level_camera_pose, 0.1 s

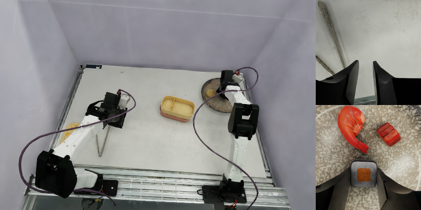R 454 921 680, 48 72 49, 71 1 -71, 41. L -172 829 422, 16 87 48, 95 0 -31, 25. Camera 950, 2 84 54, 100 -3 0
R613730420548572549571501429041 L457707356516587548595500469025

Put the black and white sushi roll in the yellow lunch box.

R614724420549572549570500429032 L457707356516587548595500469026
